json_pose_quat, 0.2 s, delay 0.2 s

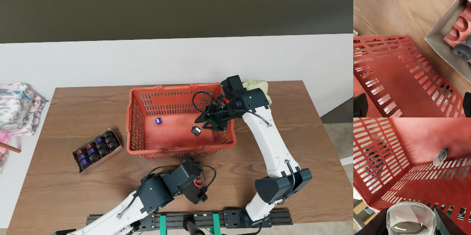R 345 -50 283, 4 64 -77, -41 -69 -59, 40. L 172 -4 227, 39 -47 -80, -52 61 -61, 88. Camera 46 59 916, 46 -2 -89, -3 -100 0
{"right": {"position": [0.345, -0.050, 0.283], "rotation": [0.334, -0.918, 0.204, 0.053], "gripper": 0.040}, "left": {"position": [0.172, -0.004, 0.227], "rotation": [0.106, -0.327, 0.890, -0.301], "gripper": 0.088}}

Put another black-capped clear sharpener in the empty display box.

{"right": {"position": [0.307, -0.033, 0.313], "rotation": [0.389, -0.876, 0.267, 0.102], "gripper": 0.035}, "left": {"position": [0.203, 0.021, 0.285], "rotation": [0.087, -0.538, 0.673, -0.501]}}
